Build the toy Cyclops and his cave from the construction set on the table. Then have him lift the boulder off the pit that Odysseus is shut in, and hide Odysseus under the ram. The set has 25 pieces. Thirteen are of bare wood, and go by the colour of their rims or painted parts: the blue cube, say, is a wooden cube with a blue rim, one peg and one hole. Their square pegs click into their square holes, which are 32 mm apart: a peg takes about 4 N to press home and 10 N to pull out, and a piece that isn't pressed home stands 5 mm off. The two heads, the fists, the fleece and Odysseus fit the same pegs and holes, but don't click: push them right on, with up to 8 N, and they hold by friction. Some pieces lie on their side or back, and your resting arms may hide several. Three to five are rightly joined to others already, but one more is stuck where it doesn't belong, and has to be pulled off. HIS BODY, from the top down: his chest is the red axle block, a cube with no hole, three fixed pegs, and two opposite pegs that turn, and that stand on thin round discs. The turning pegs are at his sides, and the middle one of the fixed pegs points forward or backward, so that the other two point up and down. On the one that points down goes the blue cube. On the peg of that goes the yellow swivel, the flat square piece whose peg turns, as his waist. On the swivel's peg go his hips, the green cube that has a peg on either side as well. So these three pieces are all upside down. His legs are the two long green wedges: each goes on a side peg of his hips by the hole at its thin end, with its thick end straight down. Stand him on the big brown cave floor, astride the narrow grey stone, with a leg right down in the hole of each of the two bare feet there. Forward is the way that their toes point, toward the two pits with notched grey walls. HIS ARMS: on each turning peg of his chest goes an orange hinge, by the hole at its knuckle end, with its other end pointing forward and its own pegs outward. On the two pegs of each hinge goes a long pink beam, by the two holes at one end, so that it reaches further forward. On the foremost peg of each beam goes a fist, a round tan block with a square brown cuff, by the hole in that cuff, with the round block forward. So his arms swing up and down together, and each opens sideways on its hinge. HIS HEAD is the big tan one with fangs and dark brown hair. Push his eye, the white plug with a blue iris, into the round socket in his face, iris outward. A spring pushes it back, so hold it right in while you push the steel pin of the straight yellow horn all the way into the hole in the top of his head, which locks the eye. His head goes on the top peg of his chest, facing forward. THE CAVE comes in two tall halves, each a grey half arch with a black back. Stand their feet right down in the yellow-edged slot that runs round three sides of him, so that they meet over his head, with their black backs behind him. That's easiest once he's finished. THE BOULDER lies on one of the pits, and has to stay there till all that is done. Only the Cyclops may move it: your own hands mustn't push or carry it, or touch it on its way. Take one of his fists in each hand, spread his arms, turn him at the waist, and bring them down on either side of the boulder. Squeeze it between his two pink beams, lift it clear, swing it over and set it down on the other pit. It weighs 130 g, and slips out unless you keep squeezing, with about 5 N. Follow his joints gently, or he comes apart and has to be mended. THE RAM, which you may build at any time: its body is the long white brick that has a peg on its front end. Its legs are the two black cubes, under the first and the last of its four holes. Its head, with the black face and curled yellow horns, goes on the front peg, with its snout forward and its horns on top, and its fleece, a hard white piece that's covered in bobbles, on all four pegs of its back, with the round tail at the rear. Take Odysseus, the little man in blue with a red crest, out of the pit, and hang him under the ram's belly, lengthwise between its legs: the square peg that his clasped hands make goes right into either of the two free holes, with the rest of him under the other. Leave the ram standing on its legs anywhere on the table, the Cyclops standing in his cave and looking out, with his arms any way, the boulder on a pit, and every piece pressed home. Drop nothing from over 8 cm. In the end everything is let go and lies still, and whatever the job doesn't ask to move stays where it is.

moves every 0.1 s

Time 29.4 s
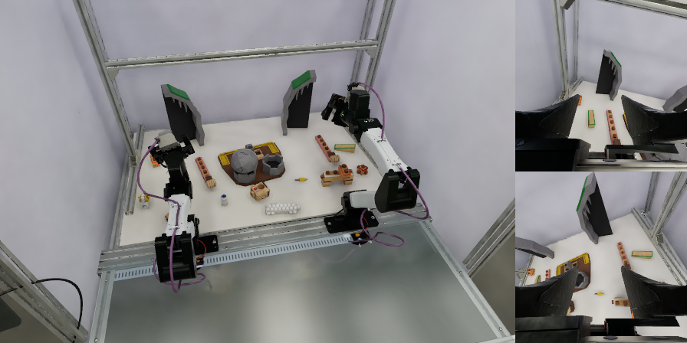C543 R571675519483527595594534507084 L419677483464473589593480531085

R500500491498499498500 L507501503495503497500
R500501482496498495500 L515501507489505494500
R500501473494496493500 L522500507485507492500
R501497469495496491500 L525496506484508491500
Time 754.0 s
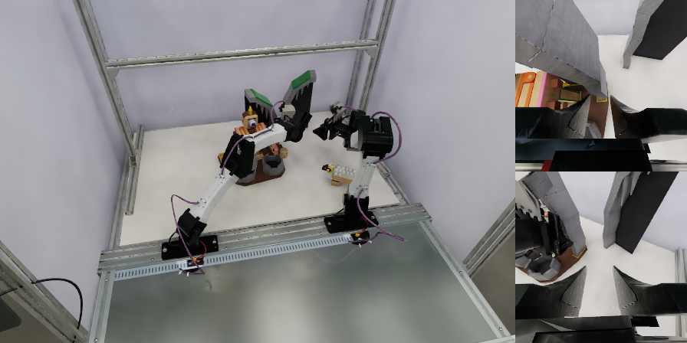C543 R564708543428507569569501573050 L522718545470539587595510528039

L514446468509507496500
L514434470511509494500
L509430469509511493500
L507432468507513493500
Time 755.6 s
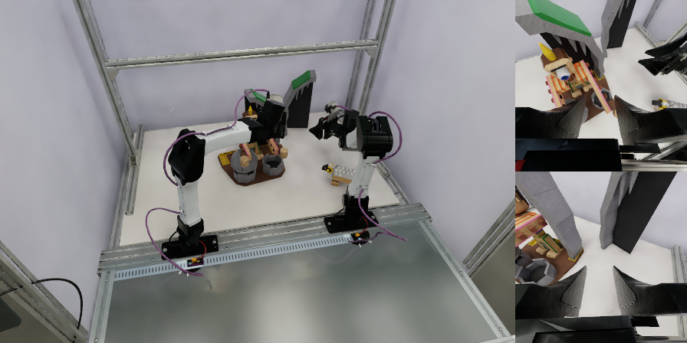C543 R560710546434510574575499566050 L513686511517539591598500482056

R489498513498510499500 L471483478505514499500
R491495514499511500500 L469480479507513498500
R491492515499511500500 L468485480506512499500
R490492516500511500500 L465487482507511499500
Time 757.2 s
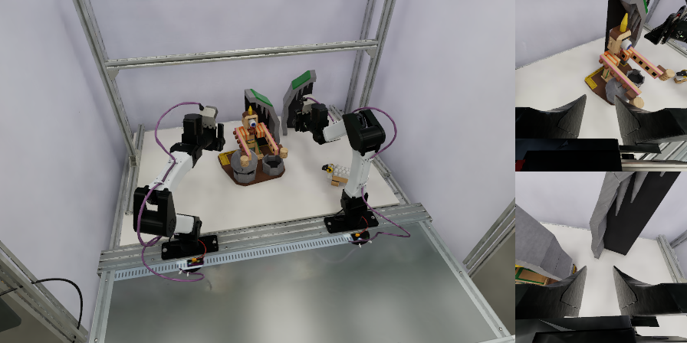C543 R544709559467518593594496535050 L461687497533530590594496467056

R488501517497515500500 L482506502508511501500
R489500516498513500500 L486504503508510501500
R486500515498513500500 L480506505508509502500
R488503514497514500500 L481507506508511502500
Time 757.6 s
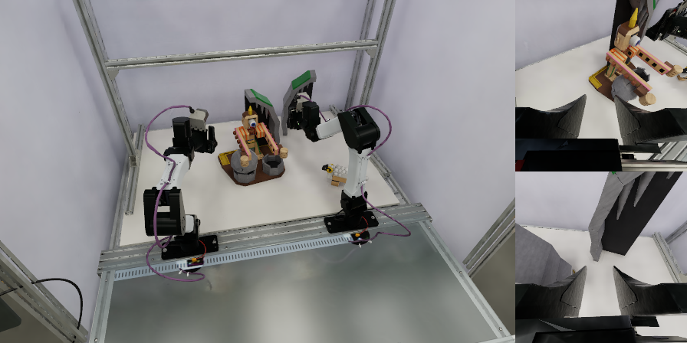C543 R540709562477520595597495524050 L452690498536528589593495464056

R489502514498514500500 L483508506508510502500
R486502514498513500500 L476511507507509502500
R487503514498513500500 L478511507508511502500
R489502514498513500500 L478508507509511502500
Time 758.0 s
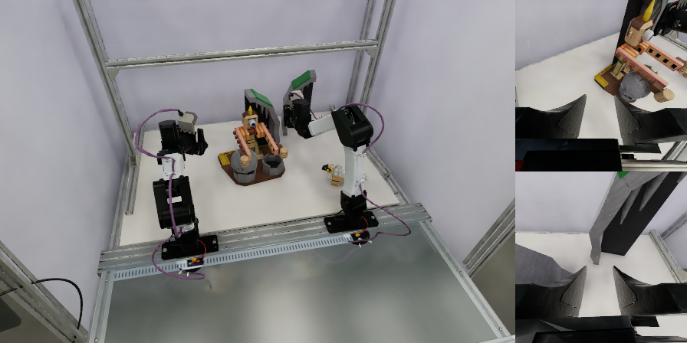C543 R537709566486521597599493515050 L443694501538526589592494462056

R489503515498512500500 L473511508509510502500
R490504514498512500500 L476511507509511503500
R490505514498511500500 L475510508510511503500
R491506516498509500500 L473512509510511503500
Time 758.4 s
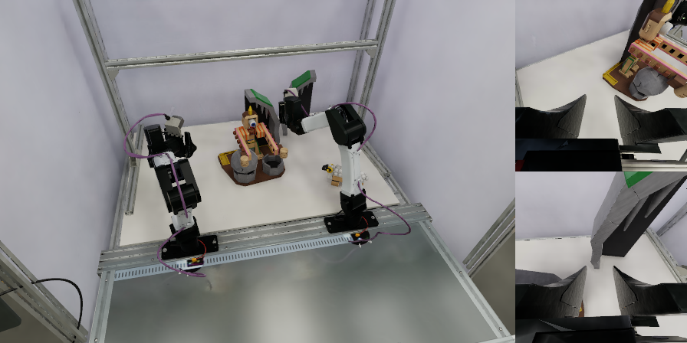C543 R533709571496522597600492505050 L431699504540524588591493460056

R493508517498508500500 L474511511511511503500
R494507516499507500500 L477507511511511503500
R496506511499505501500 L478504515512511504500
R497505505499503501500 L480499518513511504500
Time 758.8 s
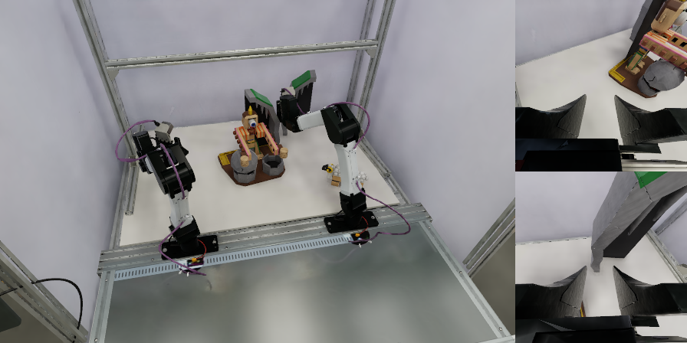C543 R532710575502523597600491500050 L421708508545521587589489456056

R497502503 L481496519514510505500
R496500503 L489494512512509505500
R496500503 L492493509511508505500
R496499503 L494492508510507505500
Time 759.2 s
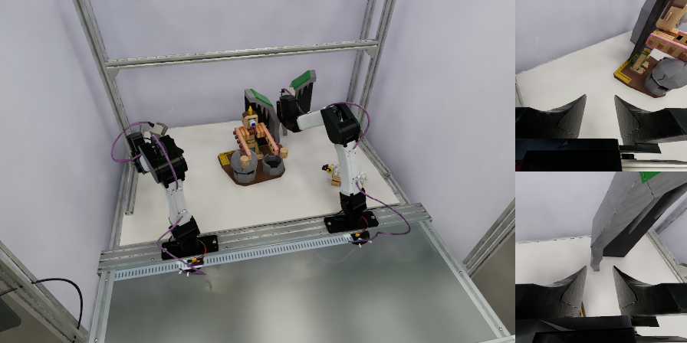C543 R532711575503524597600491500050 L415710513550515585587493451056

R496499503 L492495509509506504500
R496500503 L493498507507506503500
R496499503 L495497505507505503500
R496499503 L496495504506505503500
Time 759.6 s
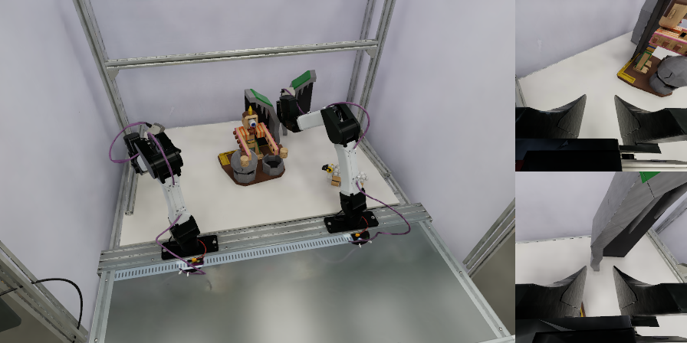C543 R532711575503524597600491500050 L412712516552513585586495448056

R496499503 L497495504506505502500
R496499503 L496497504505504502500
R496499503 L496498503505504501500
R496500503 L499497501504503501500
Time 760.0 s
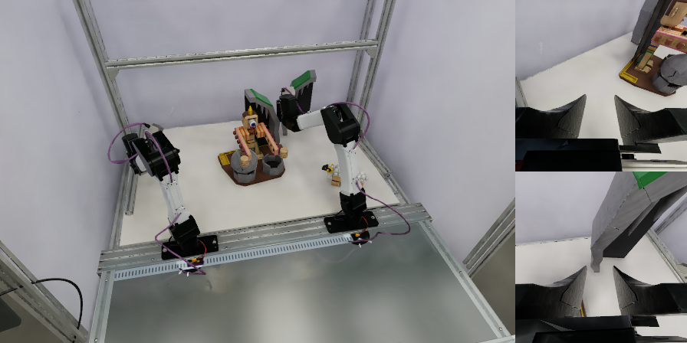C543 R532710575503524597600492499050 L410712517553511584585496447056

R496502501 L501494500504503502500
R497504500 L502492500504503502500
R497503499 L502493499503503502500
R497502499 L502493499503503502500
